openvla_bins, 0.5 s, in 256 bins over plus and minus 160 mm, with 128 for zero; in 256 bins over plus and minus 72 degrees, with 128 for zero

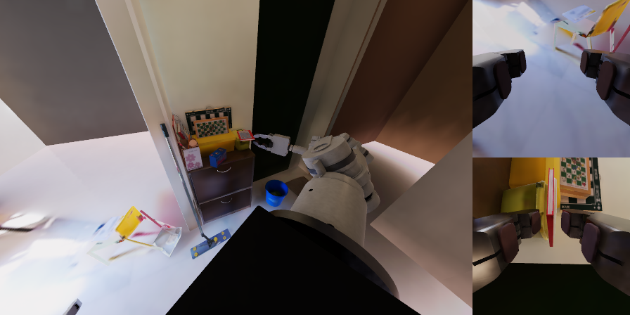R 162 -161 1135, -83 -30 47, -1 -83 -56, 45. L -778 708 579, -55 27 79, 64 -47 61, 102. Base. Head -50 36. Camera 670, -1 -81 -58

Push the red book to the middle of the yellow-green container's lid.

131 130 127 128 128 128 114 128 128 128 128 128 128 255 128 128 128 128 128
